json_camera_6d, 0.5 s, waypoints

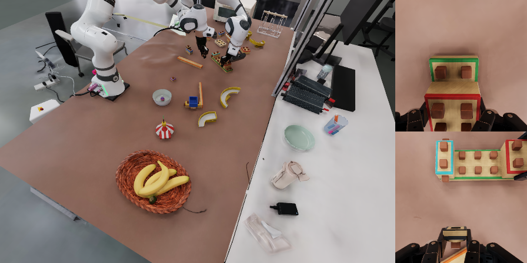R 47 -593 1396, 14 47 87, 51 71 -48, 31. L 222 -531 1422, -19 38 91, -86 37 -34, 64. Camera 851, 7 -59 -81
{"right": {"position": [0.047, -0.593, 1.396], "rotation": [0.845, -0.516, 0.141, 0.515, 0.713, -0.475], "gripper": 0.031}, "left": {"position": [0.222, -0.531, 1.422], "rotation": [0.468, 0.847, -0.254, -0.863, 0.375, -0.340], "gripper": 0.064}}

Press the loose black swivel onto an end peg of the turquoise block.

{"right": {"position": [0.071, -0.611, 1.436], "rotation": [0.847, -0.513, 0.141, 0.512, 0.715, -0.475], "gripper": 0.000}, "left": {"position": [0.222, -0.531, 1.422], "rotation": [0.471, 0.846, -0.252, -0.859, 0.374, -0.349], "gripper": 0.024}}
